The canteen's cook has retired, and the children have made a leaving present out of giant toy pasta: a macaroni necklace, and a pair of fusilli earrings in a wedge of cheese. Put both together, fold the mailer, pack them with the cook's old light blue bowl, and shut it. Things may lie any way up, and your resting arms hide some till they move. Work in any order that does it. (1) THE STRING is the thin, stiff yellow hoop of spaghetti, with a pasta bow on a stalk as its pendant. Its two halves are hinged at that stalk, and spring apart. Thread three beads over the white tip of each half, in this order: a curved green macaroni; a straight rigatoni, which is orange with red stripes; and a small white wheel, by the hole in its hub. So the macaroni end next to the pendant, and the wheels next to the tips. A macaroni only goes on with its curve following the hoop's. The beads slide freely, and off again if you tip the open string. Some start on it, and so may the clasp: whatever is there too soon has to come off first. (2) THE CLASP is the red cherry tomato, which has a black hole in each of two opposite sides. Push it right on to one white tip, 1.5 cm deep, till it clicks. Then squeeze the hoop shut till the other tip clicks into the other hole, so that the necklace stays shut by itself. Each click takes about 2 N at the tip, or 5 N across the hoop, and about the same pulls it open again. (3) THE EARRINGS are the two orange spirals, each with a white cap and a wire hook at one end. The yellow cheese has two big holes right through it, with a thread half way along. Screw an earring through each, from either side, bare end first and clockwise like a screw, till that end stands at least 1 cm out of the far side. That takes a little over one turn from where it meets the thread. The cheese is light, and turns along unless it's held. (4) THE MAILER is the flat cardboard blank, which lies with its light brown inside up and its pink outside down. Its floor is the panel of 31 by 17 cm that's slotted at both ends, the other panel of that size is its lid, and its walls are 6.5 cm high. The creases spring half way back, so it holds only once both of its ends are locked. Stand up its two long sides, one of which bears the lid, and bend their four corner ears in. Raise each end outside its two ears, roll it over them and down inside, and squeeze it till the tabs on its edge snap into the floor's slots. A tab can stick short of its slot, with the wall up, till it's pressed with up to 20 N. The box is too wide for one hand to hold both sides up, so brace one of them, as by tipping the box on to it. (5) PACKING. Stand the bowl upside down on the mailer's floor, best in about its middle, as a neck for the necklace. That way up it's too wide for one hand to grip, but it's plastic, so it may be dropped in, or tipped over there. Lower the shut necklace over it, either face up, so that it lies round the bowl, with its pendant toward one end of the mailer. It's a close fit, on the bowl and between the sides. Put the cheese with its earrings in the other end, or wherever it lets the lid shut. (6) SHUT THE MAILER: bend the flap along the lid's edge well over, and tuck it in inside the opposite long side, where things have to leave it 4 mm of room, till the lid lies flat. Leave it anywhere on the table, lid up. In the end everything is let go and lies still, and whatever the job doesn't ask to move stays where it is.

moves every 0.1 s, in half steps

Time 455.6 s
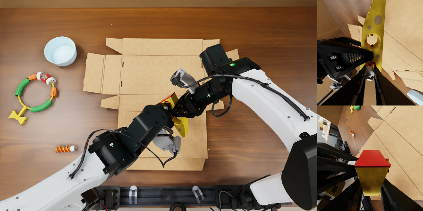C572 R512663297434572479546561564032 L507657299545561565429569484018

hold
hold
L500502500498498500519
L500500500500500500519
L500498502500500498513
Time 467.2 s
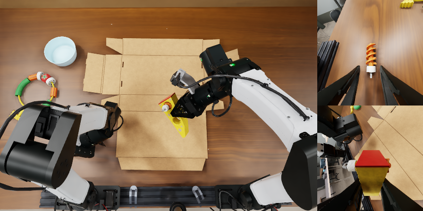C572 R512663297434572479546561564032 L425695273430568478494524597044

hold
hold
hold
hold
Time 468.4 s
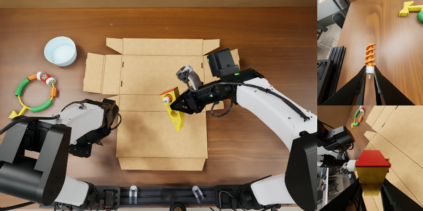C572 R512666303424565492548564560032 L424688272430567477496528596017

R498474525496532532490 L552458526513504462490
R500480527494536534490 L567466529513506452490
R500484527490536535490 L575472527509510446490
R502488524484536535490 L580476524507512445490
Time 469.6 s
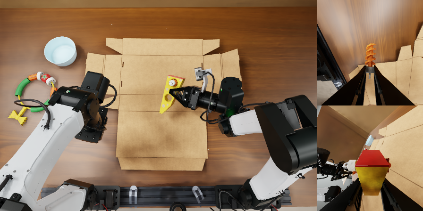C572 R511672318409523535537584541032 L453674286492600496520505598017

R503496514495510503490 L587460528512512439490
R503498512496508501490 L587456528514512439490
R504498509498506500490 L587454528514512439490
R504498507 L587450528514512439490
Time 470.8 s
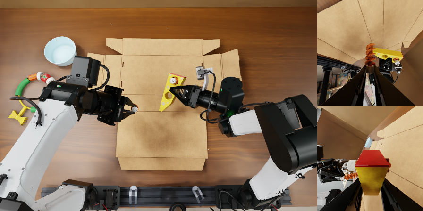C572 R512672319410523538537585537032 L484660300564576511524467591017

L581444513505514437490
L580450505501514438490
L573460494494514444490
L560468483489514453490
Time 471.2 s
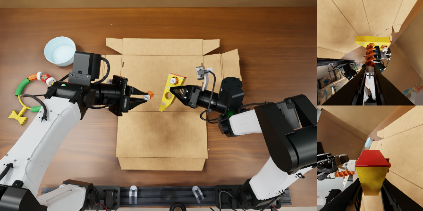C572 R512672319410523538537585537032 L493654307581557515518452586017

L551486479485514465490
L543498481487512474490
L537506483487510481490
L533506482487508482490
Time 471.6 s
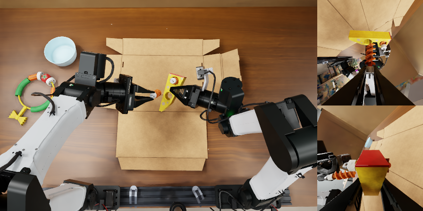C572 R512672319410523538537585537032 L497654308586550512516451586017

L529504483488508484490
L526504481488508486490
L526506481488508486490
L526506481490508486490
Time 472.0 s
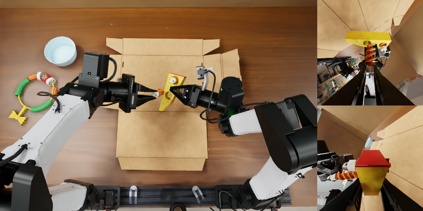C572 R512671320410522538537585538032 L499656310587547513514450586017

L523502478489508488490
L521498476487508491490
L519494477489508490490
L517494477491508490490
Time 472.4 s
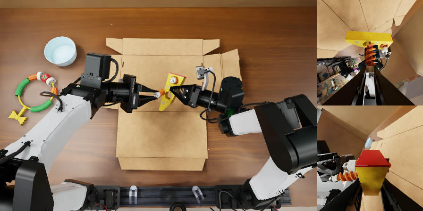C572 R512671320410522538537585538032 L500657310588546512514451586017

L515494478491508490490
L517494477491508490490
L514494480492508492490
L509496487495506495490
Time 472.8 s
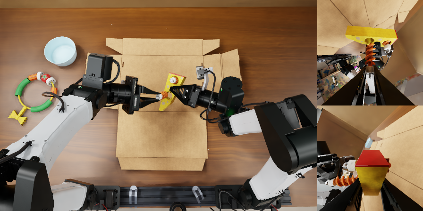C572 R512671320410522538537585538032 L502656308590544508515453587017

L502498493
hold
hold
hold
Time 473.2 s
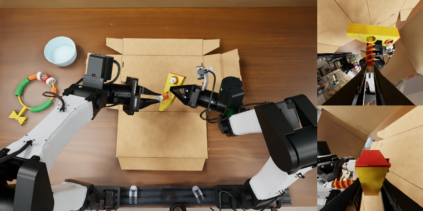C572 R512671320410522538537585538032 L502656307590543506515455588017

hold
hold
hold
L500502508500498498490
L501504514495498497490
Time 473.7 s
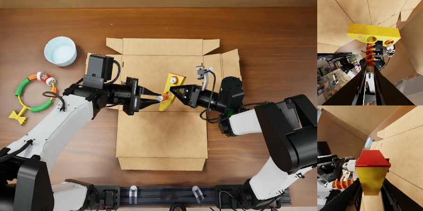C572 R512671320410522538537585538032 L502656307590543506515455588017

L502506518492498494490
L500502518492498494490
L500492518497498495490
L498484517
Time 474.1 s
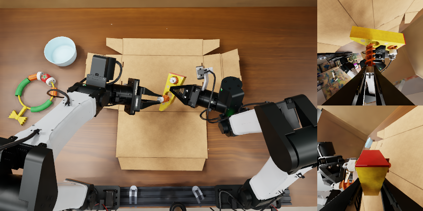C572 R512671320410522538537585538032 L503660307591542503515460590017

L498482517
L498484515
L498484515
L499488513
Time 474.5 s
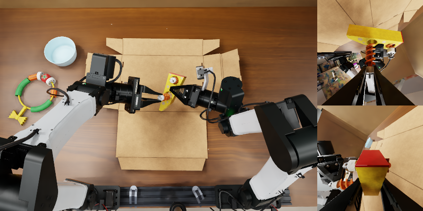C572 R512671320410522538537585538032 L503658308591541503515459590017

L498492509
L497496505
L497498505
hold
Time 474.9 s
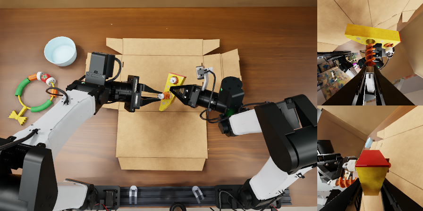C572 R512671320410522538537585538032 L503658309591541504514459590017

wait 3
L505504497502502500490
L509508496502504501490
L512512491
L509516494503504503490
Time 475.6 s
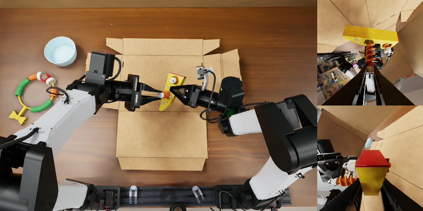C572 R512671320410522538537585538032 L503658310591540505514457589017

L511518493503504505490
L513522493503506505490
L513524493506506507490
L509520494506504507490
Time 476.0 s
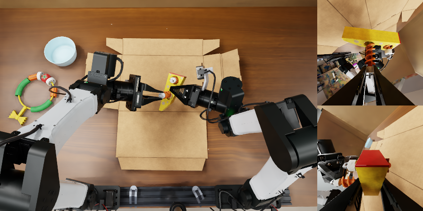C572 R512671320410522538537585538032 L504659310591540504515457589017

L507516494506504507490
L506514492503502505490
L506514492503502505490
L506514492501502506490
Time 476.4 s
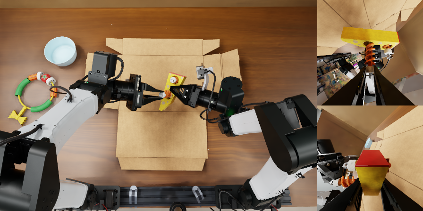C572 R512671320411523539538585538032 L504659310591540504516455588017

L506516490499502506490
L504514491499502506490
L501512494
R499496496 L499512496
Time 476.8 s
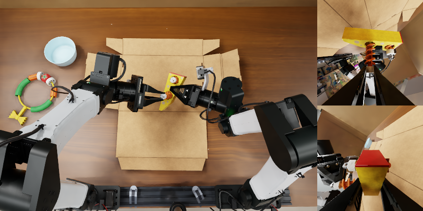C572 R512672320411523539538585537032 L505660309590543504517455588017

R499498496 L499506496
R500498498 L499502496
L499500496
hold
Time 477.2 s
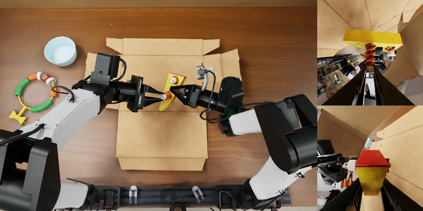C572 R512672320411523538538585538032 L505661309590543504518455588017

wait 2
L502504501
L503510505
L503510505
L504510507500498498490
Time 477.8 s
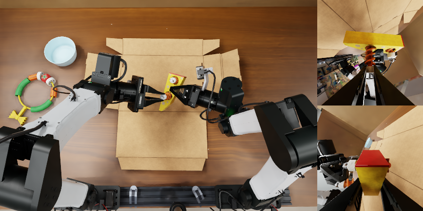C572 R512672320410523538537585538032 L505662310590543504518455588017

L504510509
L503510505
L504512507496498499490
L504514509
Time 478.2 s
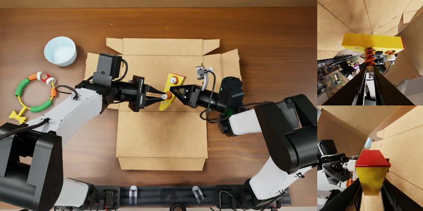C572 R512672320410523538537585538032 L506663310590543504518455587017

L504512509
L501506506
L501502506
L501502506
L501502506
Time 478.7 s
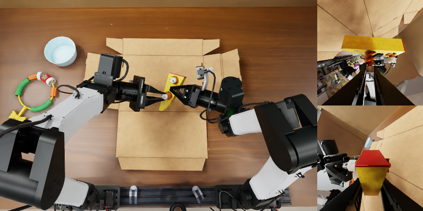C572 R512672320410523538538585538032 L506664311590542503518455588017

L501502504
L501502504
hold
hold
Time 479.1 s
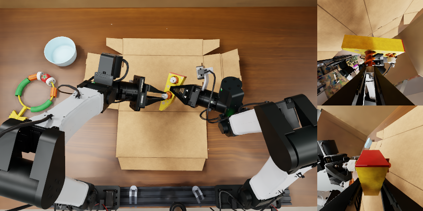C572 R512672320411523539538585537032 L506664311591542504517456588017

hold
R499498496
hold
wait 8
L498500500500498500514
